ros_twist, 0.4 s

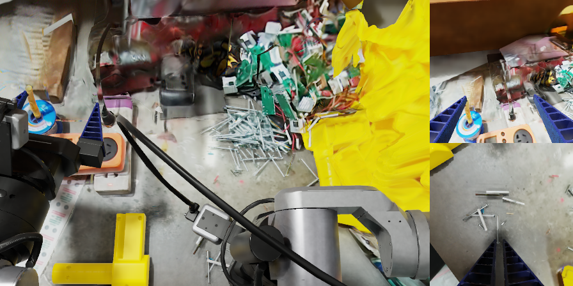R 265 -47 34, 12 24 -96, 90 -44 0, 12. L 445 227 192, 96 -13 -26, -14 -99 -2, 103. Camera 148 -2 835, 35 1 -94, 3 -100 0

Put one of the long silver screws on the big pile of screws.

right_twist: {linear: {x: 0.003, y: 0.016, z: -0.042}, angular: {x: 0.00, y: 0.00, z: 0.00}}
right_gripper: {position: 0.012}
left_twist: {linear: {x: 0.000, y: 0.000, z: 0.000}, angular: {x: 0.00, y: 0.00, z: 0.00}}
left_gripper: {position: 0.103}
